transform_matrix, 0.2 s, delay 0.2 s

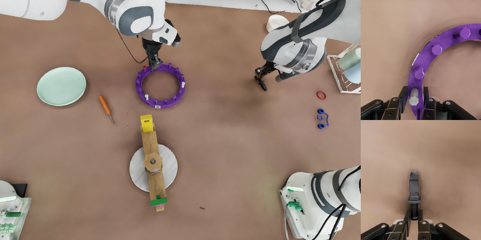R 510 -456 19, 9 4 -99, -40 92 0, 15. L 540 40 33, -4 2 -100, -92 -38 3, 29. Camera -3 7 706, 38 -11 -92, -4 -99 10
right matrix: -0.912 -0.399 0.094 0.510 -0.397 0.917 0.040 -0.456 -0.102 -0.001 -0.995 0.019; gripper: 0.015
left matrix: 0.381 -0.924 -0.037 0.540 -0.924 -0.382 0.017 0.040 -0.029 0.028 -0.999 0.033; gripper: 0.029

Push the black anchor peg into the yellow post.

right matrix: -0.912 -0.399 0.093 0.510 -0.397 0.917 0.041 -0.456 -0.101 0.000 -0.995 0.019; gripper: 0.000
left matrix: 0.387 -0.922 -0.028 0.541 -0.922 -0.387 0.013 0.039 -0.023 0.021 -1.000 0.044
